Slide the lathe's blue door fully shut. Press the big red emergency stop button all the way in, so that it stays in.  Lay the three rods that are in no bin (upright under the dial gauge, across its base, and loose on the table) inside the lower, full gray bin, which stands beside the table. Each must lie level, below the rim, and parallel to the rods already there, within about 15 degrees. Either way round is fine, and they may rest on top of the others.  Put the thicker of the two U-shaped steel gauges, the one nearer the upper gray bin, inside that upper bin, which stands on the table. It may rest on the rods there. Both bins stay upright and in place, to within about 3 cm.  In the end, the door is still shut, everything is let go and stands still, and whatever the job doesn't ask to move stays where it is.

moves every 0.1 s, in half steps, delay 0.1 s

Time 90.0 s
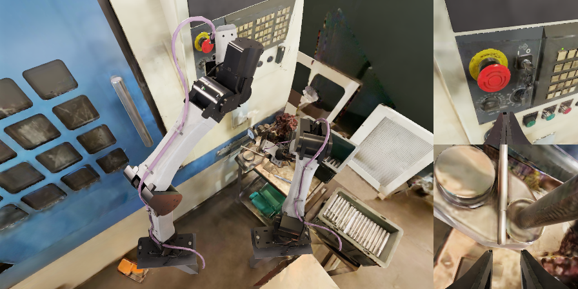C556 R551744394456576548545473585023 L492591384475515596597500525000

R494506500 L494498509
R487516503 L486502527
R480526507 L480502542
R481532509 L480504551
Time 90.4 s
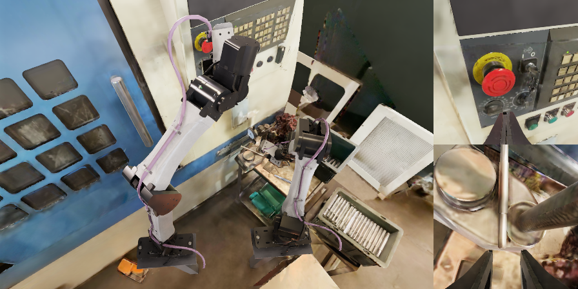C556 R549745394456576548545473585023 L489590386475515596597500526000

R486530515 L486506552
R494520523 L500510548
R498512531505504497500 L507516543
R502506532505504495500 L511520538497504503500
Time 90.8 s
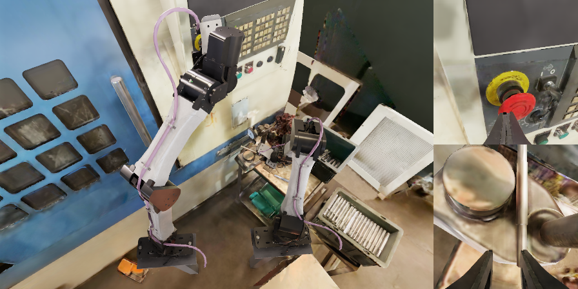C556 R545750394454576546545475586023 L484589392474514596596498527000

R504506526503504495500 L509518536
R506506518502504494478 L506514533
R510504515502504494478 L503514534
R509508506497504495493 L503516536
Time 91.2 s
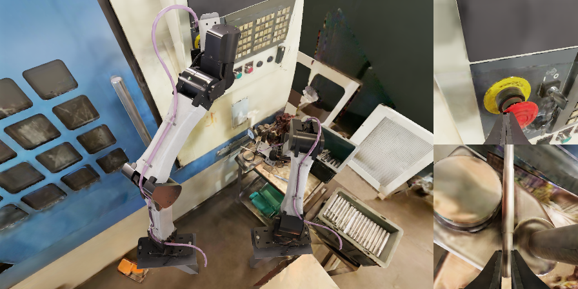C556 R544749398453574549545472585000 L483589394475513596597498525000

R509512498495504495500 L500520539
R509512498495504495500 L500522539
R509512498495504495500 L503522536
R509512498495504495500 L503526536
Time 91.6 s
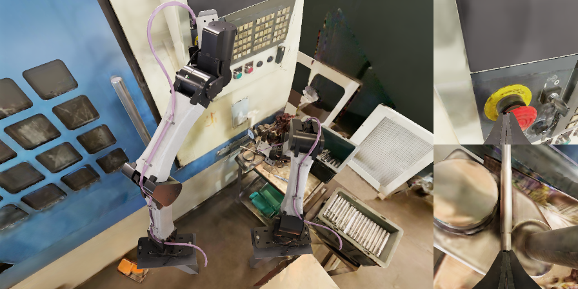C556 R544749398453574549545472585000 L482587395477513596597498524000

R509512498495504495500 L503528536495498503500
R511510497496504493500 L503532536495496503500
R513508497496504493500 L501532533495496505500
R519494493496502493500 L507536529493496504500
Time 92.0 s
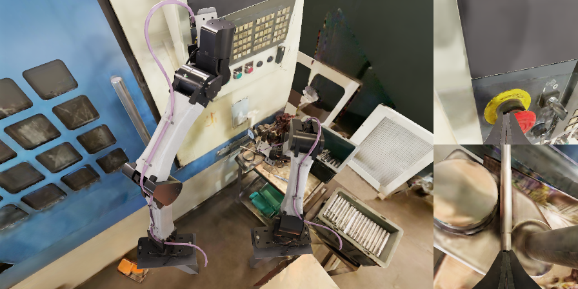C556 R544749398453574549545472585000 L482586396477512597597497523000

R526482488496502493500 L510536523493496504500
R541472471502506499500 L522536504493496504500
R552462460509508505500 L535536486493496504500
R573458445524516512500 L543538470493496504500
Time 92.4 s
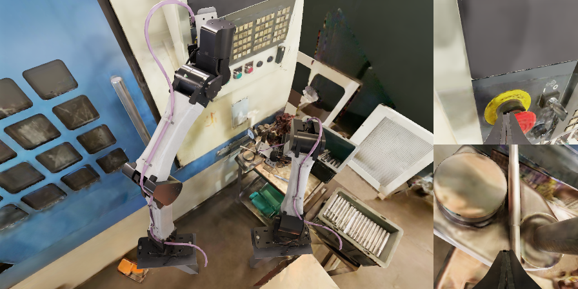C556 R547749391454575547548477584000 L483587395476512596597498524000

R581456443539520519500 L547532457493496502500
R589456430549526519500 L537516448498496501540
R594456426554530514500 L523502446501494498540
R601454425546536506500 L510502455501492498540
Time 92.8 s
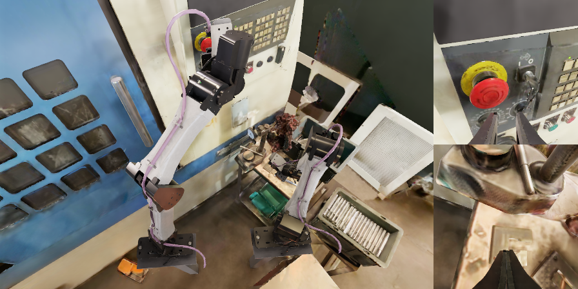C556 R561747375457564563567475570000 L491591389478514596597500522039

R602460420535542499500 L507504467498492499523
R604458420517546492500 L505512481496492501519
R605460416501552490500 L504516486495494503508
R609460415484554490500 L504514493
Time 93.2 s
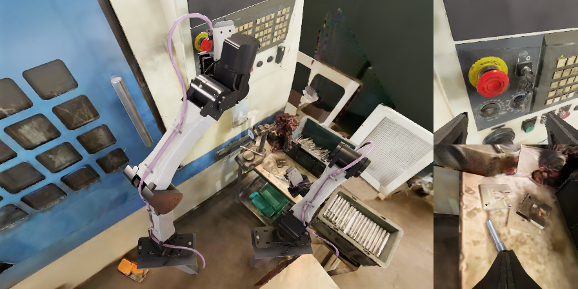C556 R575744358475559577585475547000 L491589385476513596597498524065

R618462413472558488500 L507518496
R617476403462562496500 L509518496
R605492387455564507500 L509518498
R595508376458566518500 L509518498
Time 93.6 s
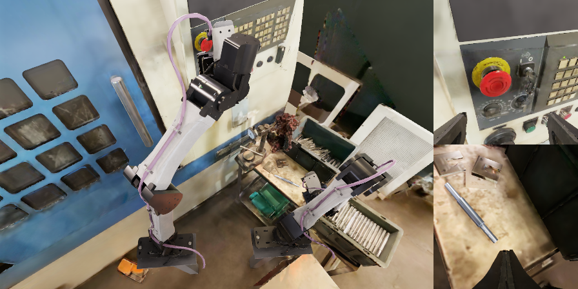C556 R595737346503568573594474520000 L491589385475513596597498525066

R594514372461566521500 L509518498
R602514374470566519500 L509518498
R604508374477564517500 L509518498
R607502377484562514500 L509516498
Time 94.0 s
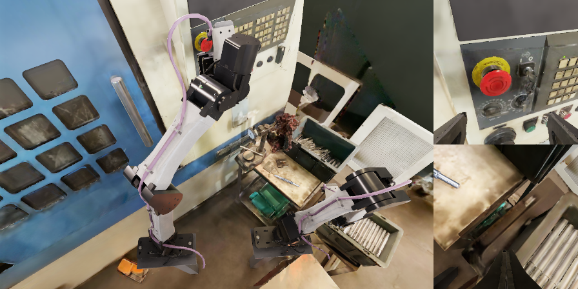C556 R609739329517578560598484492000 L491589385475513596597498525066

R607500379486562513500 L506514502
R604496383488560515500 L505514503
R597496385488560522500 L505512505
R586490395489558526500 L505512505
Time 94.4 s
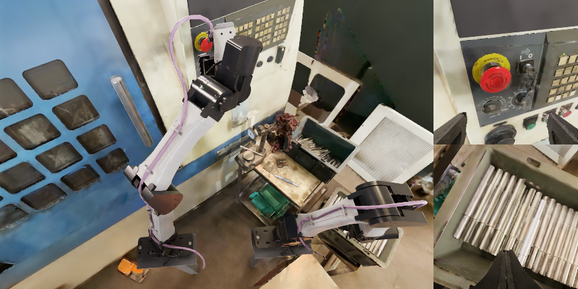C556 R628738310532582548591487462000 L491590384475514596597499526066

R580484403488556528500 L505510505
R559494418490548530500 L505510505
R544506429489542532500 L505510505
R520524449490530528500 L505510505
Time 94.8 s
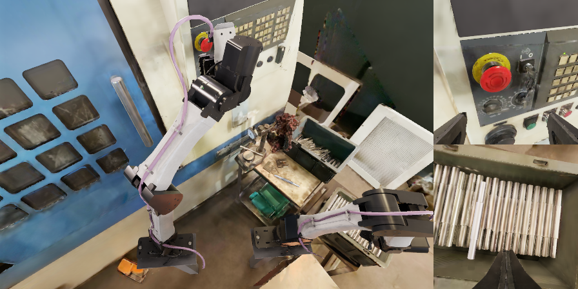C556 R645735296535587535578493438000 L491590384475514596597499526066

R503534464492522523500 L505510505
R494528476494514515500 L505510505
R497516481494508507500 L505510505
R507502481496506501500 L505508505
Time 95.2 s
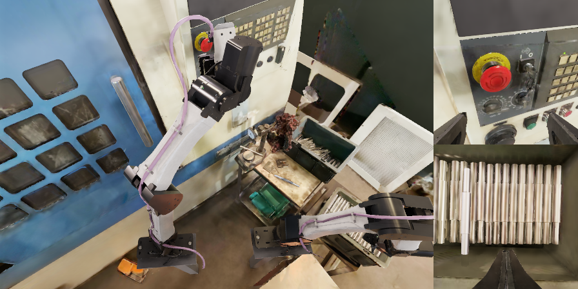C556 R644740294529590532573500432000 L491590384475514596597499526066

R511496482494504498500 L505508503
R511496482494504498500 L505506503
R510496484494502498500 L505506505
R510496484 L505506503
R510496484 L505506503
R510496484 L505506503
R510496484 L505506503
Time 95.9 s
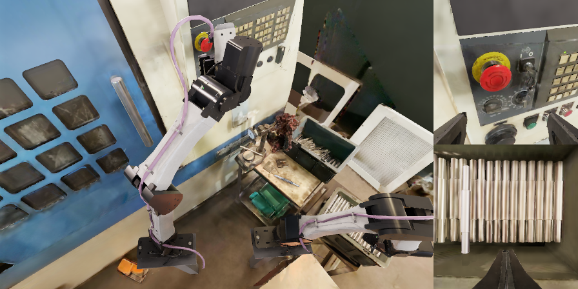C556 R645740293529591531573500432000 L491590384474514596597499526066

R510496486 L505506503
R505498491 L505506503
R501498496 L505506505
L505506505
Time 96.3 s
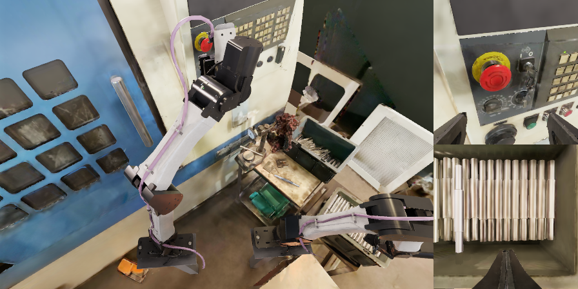C556 R646740292530591529572499431000 L491591384474514596597500526066

L503504503
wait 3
R498490501
R493484504501496498500
R466484534501480496500
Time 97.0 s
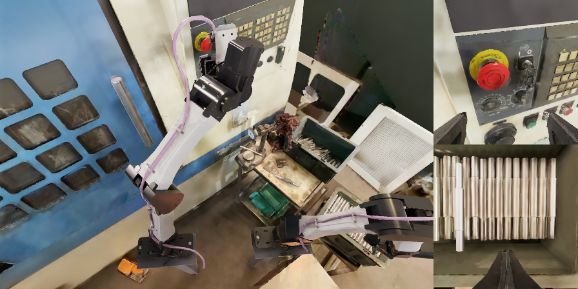C556 R645740292529591529572499431000 L492591385474515595597500526066

R439486567500464492500
R414494599501450488500
R411500623505438483500
R416500631508434477514
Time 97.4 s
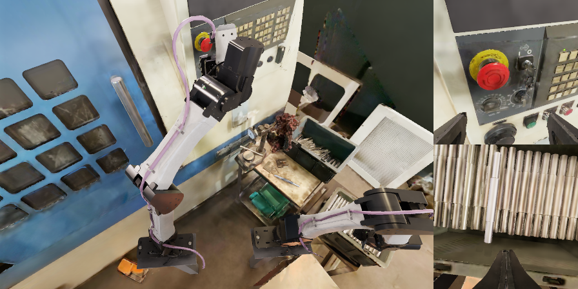C556 R631742303521592533585499447000 L492591385474515595597500526066

R419496627511434476505
R420486628513434474505
R422480628515434475500
R416476629517434476507
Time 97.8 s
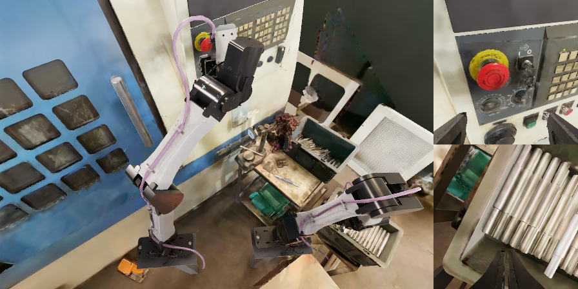C556 R614744322513590541598495479005 L492591385474515595597500526066

R410478627518436478500
R406478628521438483506
R404480628521440485500
R402482627522440487506
